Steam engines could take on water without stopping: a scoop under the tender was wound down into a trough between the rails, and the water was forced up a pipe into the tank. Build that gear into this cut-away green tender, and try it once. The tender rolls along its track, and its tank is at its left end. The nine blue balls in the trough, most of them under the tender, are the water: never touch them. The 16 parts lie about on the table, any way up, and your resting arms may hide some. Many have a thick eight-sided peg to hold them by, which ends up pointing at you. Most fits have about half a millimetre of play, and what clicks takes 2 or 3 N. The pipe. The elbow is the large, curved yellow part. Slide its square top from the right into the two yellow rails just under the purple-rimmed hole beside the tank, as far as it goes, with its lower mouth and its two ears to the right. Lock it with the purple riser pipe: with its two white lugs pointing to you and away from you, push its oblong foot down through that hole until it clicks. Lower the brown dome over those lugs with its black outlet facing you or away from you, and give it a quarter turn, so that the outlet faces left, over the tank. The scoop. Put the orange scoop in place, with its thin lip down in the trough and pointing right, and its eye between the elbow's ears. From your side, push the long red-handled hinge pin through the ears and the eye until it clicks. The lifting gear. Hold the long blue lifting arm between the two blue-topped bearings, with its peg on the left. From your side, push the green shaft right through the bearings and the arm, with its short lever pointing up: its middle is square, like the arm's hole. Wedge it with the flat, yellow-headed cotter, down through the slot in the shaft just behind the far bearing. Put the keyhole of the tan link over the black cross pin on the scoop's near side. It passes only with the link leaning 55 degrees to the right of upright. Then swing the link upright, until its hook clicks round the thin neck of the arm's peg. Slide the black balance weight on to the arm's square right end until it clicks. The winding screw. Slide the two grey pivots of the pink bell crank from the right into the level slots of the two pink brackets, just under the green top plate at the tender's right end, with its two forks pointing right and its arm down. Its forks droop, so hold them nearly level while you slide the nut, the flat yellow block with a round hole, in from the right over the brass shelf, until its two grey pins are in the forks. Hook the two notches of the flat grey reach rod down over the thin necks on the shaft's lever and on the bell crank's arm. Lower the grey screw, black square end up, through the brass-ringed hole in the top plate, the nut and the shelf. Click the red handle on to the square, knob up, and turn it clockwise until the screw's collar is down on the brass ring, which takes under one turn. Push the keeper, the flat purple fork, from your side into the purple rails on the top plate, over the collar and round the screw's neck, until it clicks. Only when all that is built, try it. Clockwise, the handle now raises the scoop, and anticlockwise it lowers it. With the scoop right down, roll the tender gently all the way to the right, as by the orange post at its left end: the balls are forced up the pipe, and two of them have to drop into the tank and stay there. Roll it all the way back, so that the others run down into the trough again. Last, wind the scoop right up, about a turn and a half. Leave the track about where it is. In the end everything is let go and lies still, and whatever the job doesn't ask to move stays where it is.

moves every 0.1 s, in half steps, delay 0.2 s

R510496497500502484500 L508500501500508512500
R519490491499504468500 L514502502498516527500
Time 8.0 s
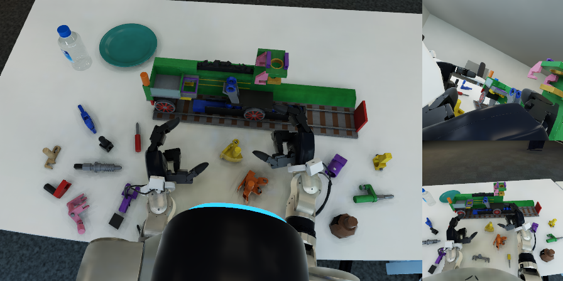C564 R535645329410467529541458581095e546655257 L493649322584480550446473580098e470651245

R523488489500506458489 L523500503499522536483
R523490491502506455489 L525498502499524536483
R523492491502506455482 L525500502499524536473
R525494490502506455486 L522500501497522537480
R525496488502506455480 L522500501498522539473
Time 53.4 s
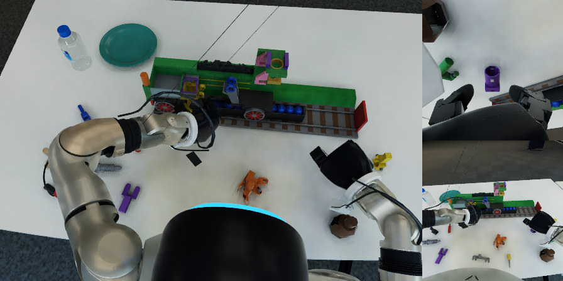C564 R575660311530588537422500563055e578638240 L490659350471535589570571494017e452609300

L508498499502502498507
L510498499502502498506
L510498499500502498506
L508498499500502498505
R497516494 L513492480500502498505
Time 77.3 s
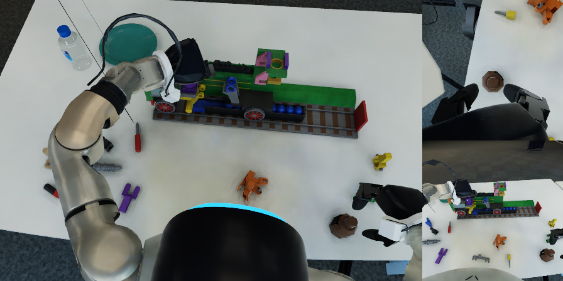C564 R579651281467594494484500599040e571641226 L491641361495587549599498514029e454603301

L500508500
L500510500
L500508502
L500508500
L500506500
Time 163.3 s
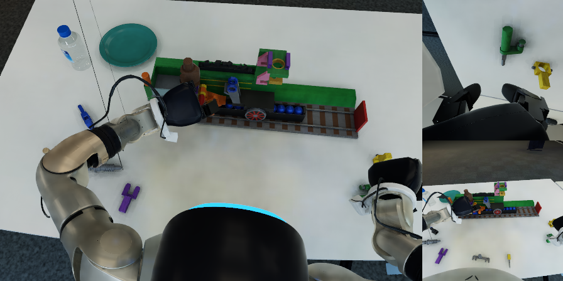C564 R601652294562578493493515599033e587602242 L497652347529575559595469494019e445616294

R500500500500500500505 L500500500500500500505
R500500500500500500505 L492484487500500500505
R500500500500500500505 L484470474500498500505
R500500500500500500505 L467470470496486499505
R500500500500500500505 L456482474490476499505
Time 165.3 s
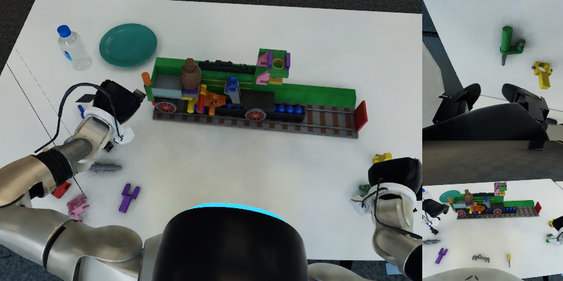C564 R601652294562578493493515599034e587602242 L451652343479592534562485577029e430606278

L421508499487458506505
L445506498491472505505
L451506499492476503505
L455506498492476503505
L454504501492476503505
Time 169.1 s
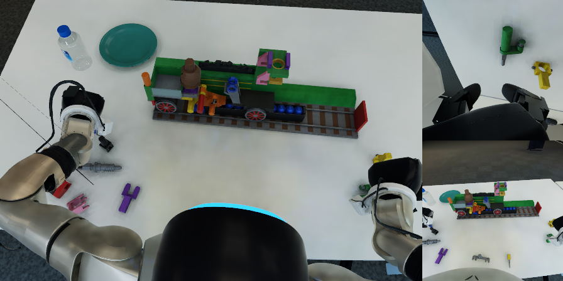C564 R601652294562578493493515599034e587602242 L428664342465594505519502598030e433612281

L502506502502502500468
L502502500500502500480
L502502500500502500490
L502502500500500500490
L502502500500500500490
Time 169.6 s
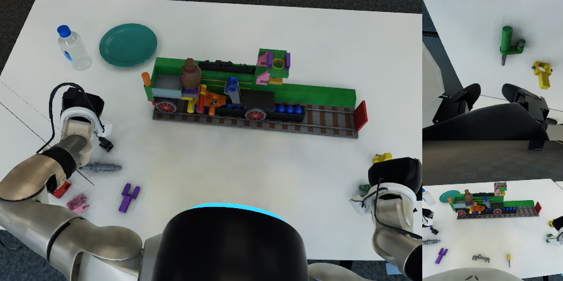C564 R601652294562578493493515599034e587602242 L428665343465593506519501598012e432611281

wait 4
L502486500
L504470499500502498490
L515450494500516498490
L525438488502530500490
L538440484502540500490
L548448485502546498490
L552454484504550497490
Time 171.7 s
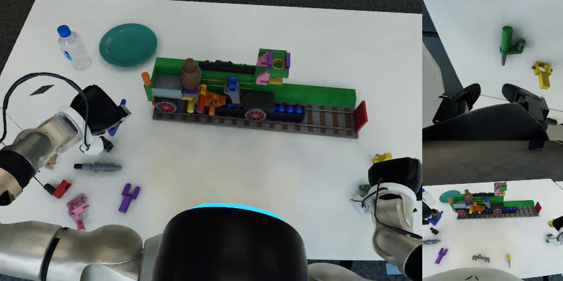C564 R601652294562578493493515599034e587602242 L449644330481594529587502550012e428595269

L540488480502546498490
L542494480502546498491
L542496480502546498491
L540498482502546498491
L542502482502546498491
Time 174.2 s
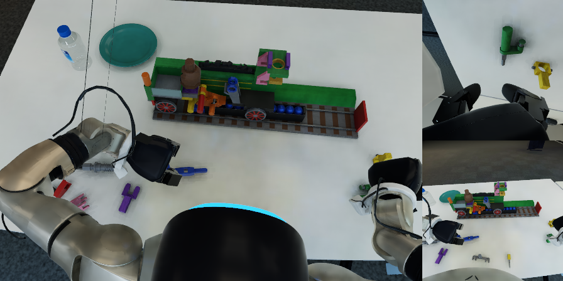C564 R601652294562578493493515599034e587602242 L479662313521594527575502434012e435609285

L506498501
L508496499
L508496499
L508494499
L506496499
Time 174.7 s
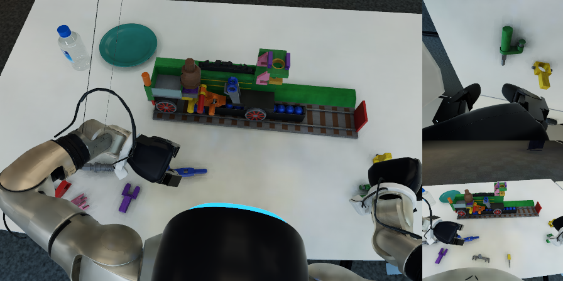C564 R601652294562578493493515599034e587602242 L479663313521594527575502434012e435610286

L506496499
L504496499
L502498500
hold
hold
hold
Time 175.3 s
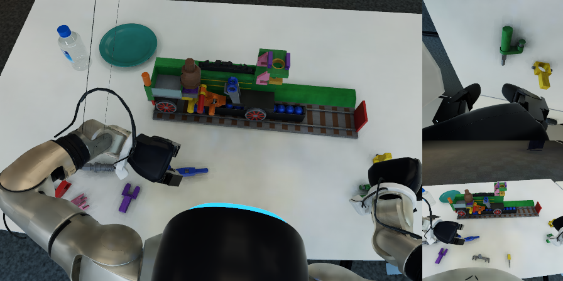C564 R601652294562578493493515599034e587602242 L479663313523594527576500435012e435610285

L500502500502502502491
L500506500
L498510500505502503491
L496512501507500505491
L496512501507500505491
L496512501507500505491
L494510503505500503491
L494506501
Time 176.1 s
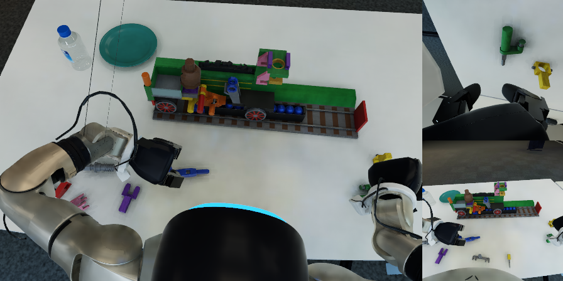C564 R601652294562578493493515599034e587602242 L480664313522593530576503435012e435610285

L494504501
L494504501
L494504501
L494504501
L496504501
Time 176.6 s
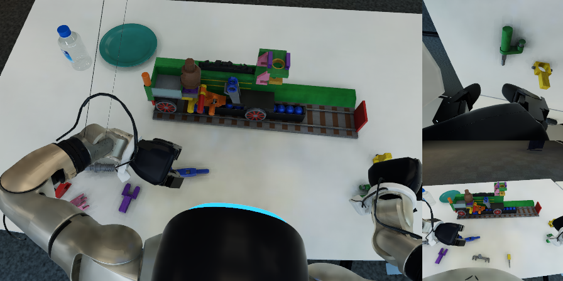C564 R601652294562578493493515599034e587602242 L479665313522593531576504435012e435611285

L496502501
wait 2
L498500500
L498500500500500502521
L498500500500500502521
L498500500500500502515
L502496502502500500511
L502496502502500500509
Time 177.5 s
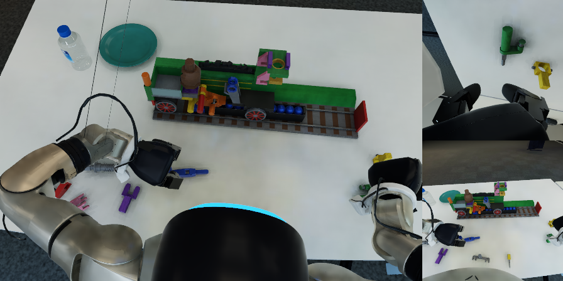C564 R601652294562578493493515599034e587602242 L479665313521593531575505435020e435610285

L504496501500500498507
L504496499500502498506
L504496499500500498505
L504498499500500498505
L497478492500500498505
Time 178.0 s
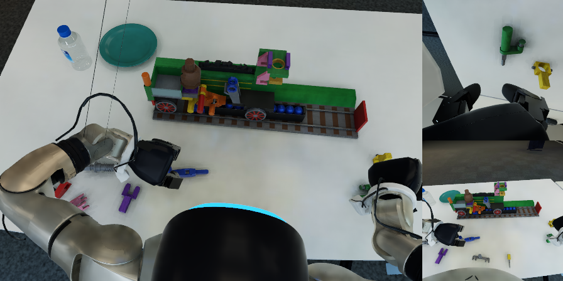C564 R601652294562578493493515599034e587602242 L479665313520593531575505435023e434610284

L492458485500498498505
L491454483493486495505
L496462484484476490505
L499478490480468487506
L499492494478464487506
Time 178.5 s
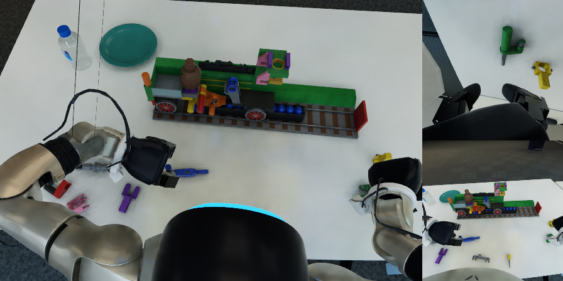C564 R601652294562578493493515599034e587602242 L477658311520593530580502440024e432606282

L500498498478462487507
L498498502480462487507
L497500505480460487507
L497500505480460487507
L495500505480460489507
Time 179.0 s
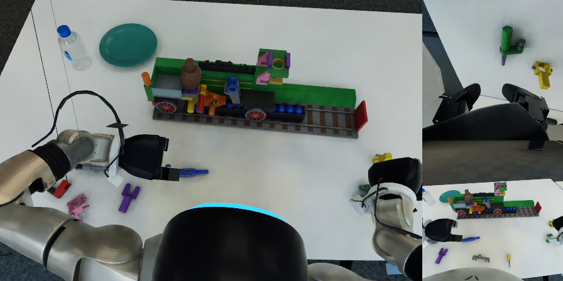C564 R601652294562578493493515599034e587602242 L477656310523595521592485465026e430605278

L494502503478460489507
L496502501478460489506
L496502501478460487506
L496502501478460489505
L496502501478462489505
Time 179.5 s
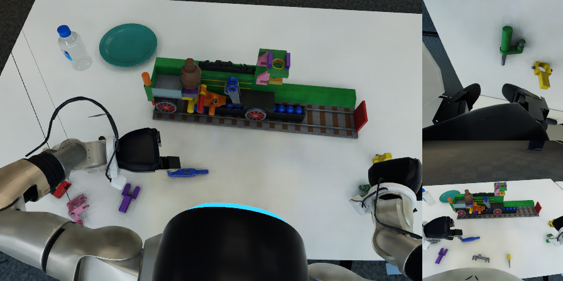C564 R601652294562578493493515599034e587602242 L477656311526596513596474497028e429605276

L496502501478462489505
L494504501478462489505
L494504499478460489505
L494504499478460489505
L494504499478462489505
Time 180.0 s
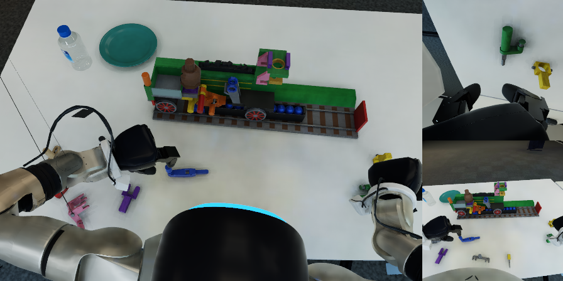C564 R601652294562578493493515599034e587602242 L476656311533594507590467529029e428604273

L494506499478462489500
L494506499478462491500
L494506499478462491500
L493506497478462491500
L492506497476462489500
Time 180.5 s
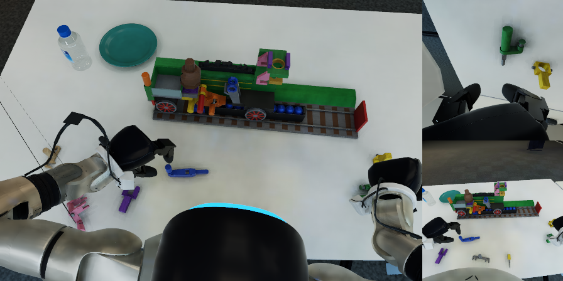C564 R601652294562578493493515599034e587602242 L476655312540591503574466558029e428603271

L492506497476462489500
L492506497476462491500
L493506495478462491500
L493506497478462491500
L492506497478462491500
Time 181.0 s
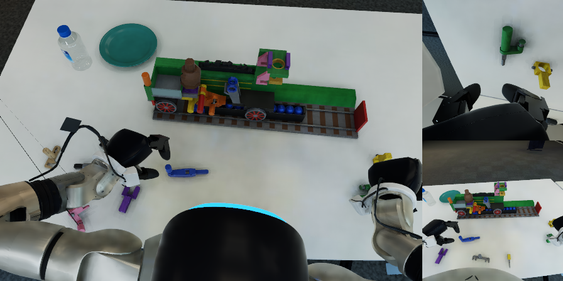C564 R601652294562578493493515599034e587602242 L476656312548588501550472582029e427602270

L492506497478462491500
L493506497478462489500
L493506497478462489500
L495504497478462489500
L495504497478464489500
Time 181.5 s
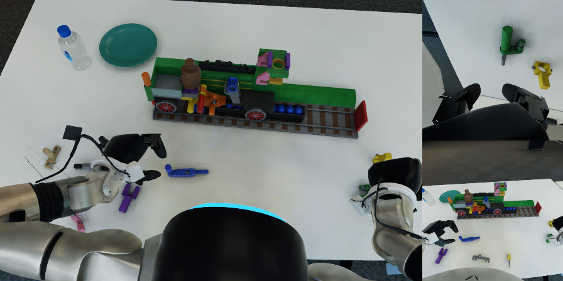C564 R601652294562578493493515599034e587602242 L475656312556583502522483596029e427602270

L495504497478464491500
L495506497478464491500
L497506496485476494500
L497506494492490497500
L497504496
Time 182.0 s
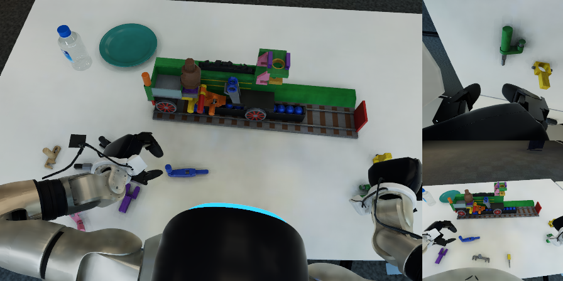C564 R601652294562578493493515599034e587602242 L474656313561579506495497600029e428603271

L499504496
L499504496
L497504496
L499504496
L500502498
L498502498
hold
L508512501
L514520502500502500500
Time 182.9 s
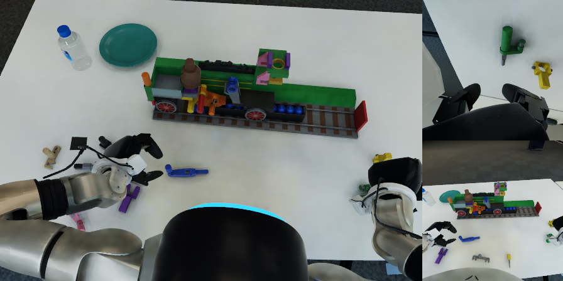C564 R601652294562578493493515599034e587602242 L474656312561579505494498600029e428604272

L515524504
L509520507503502504500
L505512503
L503510504
L505510505
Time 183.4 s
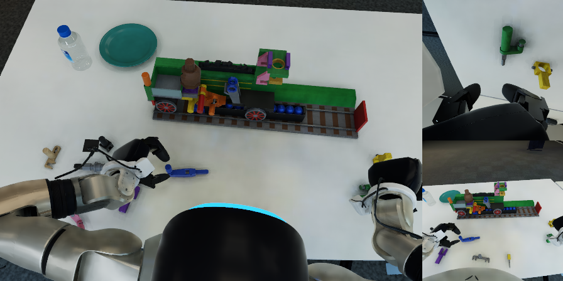C564 R601652294562578493493515599034e587602242 L478660312562579503496499600029e429608274

L507512505
L507512505
L507512505
L503508506502498502468
L499502504502498502468
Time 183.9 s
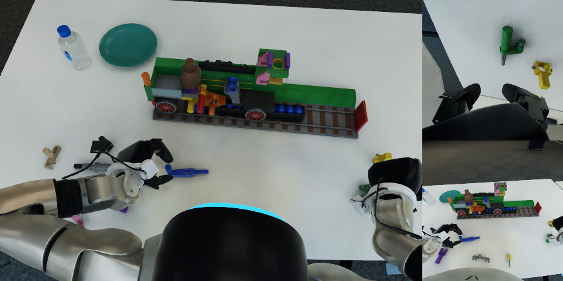C564 R601652294562578493493515599034e587602242 L480663312561579503497499600029e429611275

L499500504502498500481
L500500502500500500490
L500500502500500500490
L500500502500500500490
hold
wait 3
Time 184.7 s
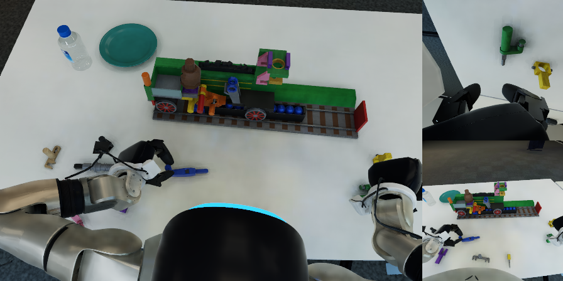C564 R601652294562578493493515599034e587602242 L480663313561579504496498600013e429611275

hold
L500484500
L500470498502500500490
L508462497515506492490
L514462496526512486490
L519466503538518482490
L519470505542520482490
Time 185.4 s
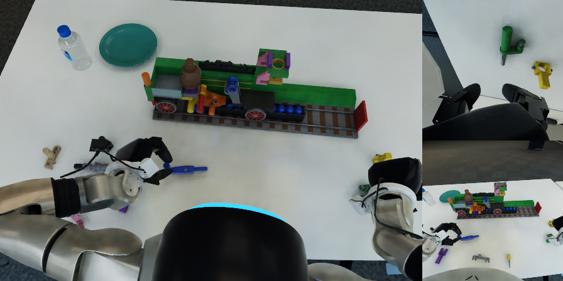C564 R601652294562578493493515599034e587602242 L480658313563577508498491600013e429609274

L519474507542520482490
L518472510544518483490
L520472509544518485490
L518474510544518485490
L518474512543516488490
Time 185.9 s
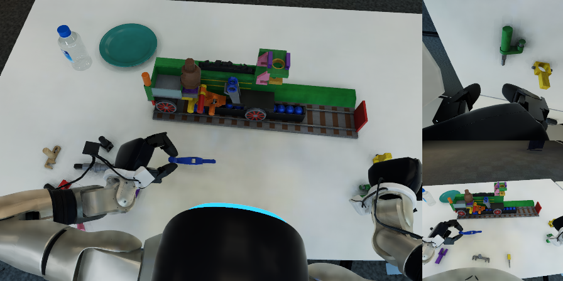C564 R601652294562578493493515599034e587602242 L484653315574564521508461592013e428611272

L518474514543516488490
L518474516545514489490
L518472516545514491490
L519470519546512495490
L520466523548510495490
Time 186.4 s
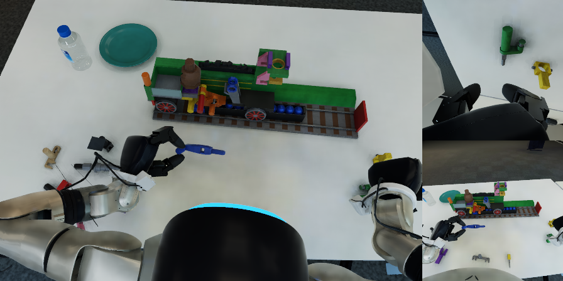C564 R601652294562578493493515599034e587602242 L488648318582549530513433573013e430617274

L522464529548508499490
L523464533549506501490
L526462539549502505490
L526460543548498509490
L528456551545492516490
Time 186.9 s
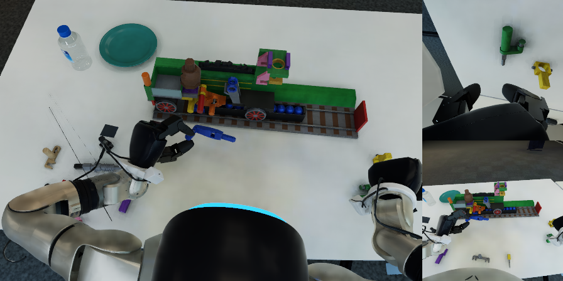C564 R601652294562578493493515599034e587602242 L494641324585536539516412545013e434622279

L531454558543488520490e526514527
L531456562534484525490e526508528
L527456561526482527490
L517462550519486521490
L516470540511488517490
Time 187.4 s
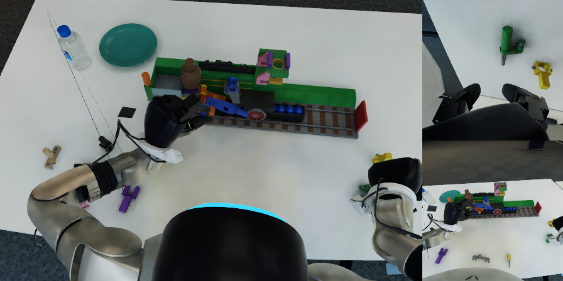C564 R601652294562578493493515599034e587602242 L502633336575537555529407522013e440624285

L513474536506490515490
L513474532506492513490
L510478527506492511490
L507482517505494507490
L506488515505496503490
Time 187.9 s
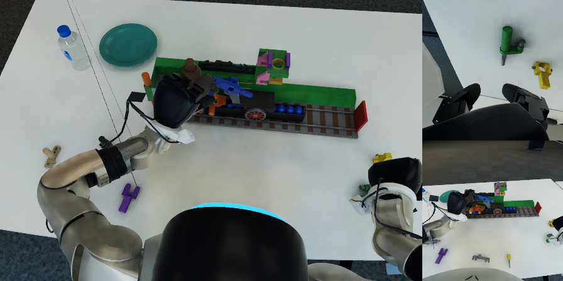C564 R601652294562578493493515599034e587602242 L505630343567543561539410521013e443622290

L506490515505498503490
L507492517
L507492517
L506492515504500501490
L506490511
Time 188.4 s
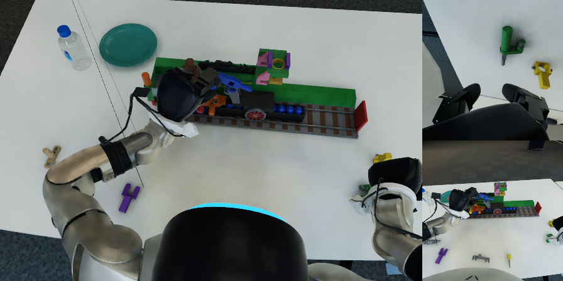C564 R601652294562578493493515599034e587602242 L506631347563546563542412522013e445622292

L503488506
L504486501
L504484501
L504484501
L504484501
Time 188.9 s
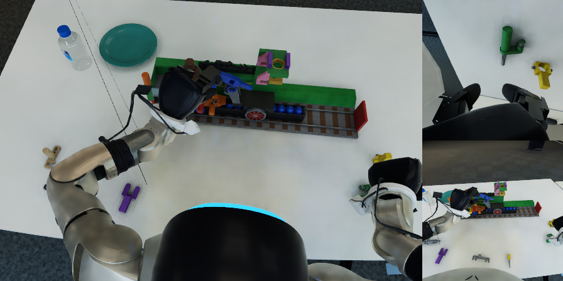C564 R601652294562578493493515599034e587602242 L506631348562546563543412522013e446622292

L502488500
L502490500
L502494500
hold
hold
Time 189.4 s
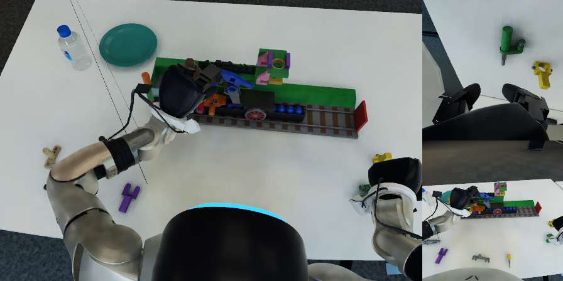C564 R601652294562578493493515599034e587602242 L506630348563545563542412521013e446622293

hold
L500502502
L501504504
L499506504500500502490
L499508504
L501508504499500504490
L499508506
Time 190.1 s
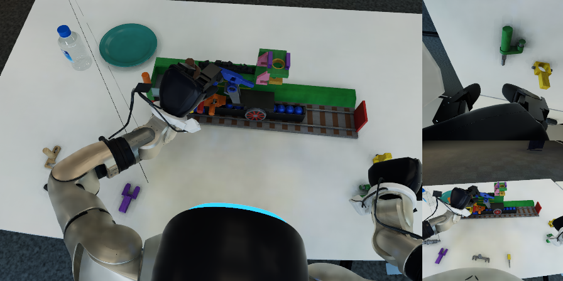C564 R601652294562578493493515599034e587602242 L506630348563545563542412520013e447622293

L501510504
L501512504
L501510504
L499510504
L499508504
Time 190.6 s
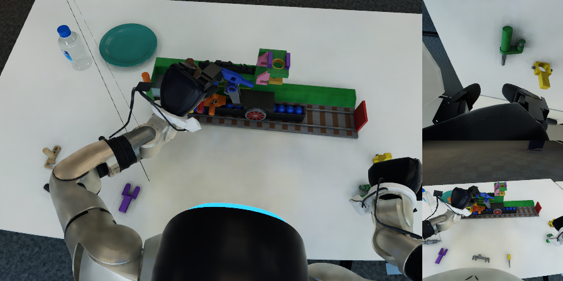C564 R601652294562578493493515599034e587602242 L507631349563546563543412520013e447622293

L501510504
L501510506
L501510506
L499508506
L501508504
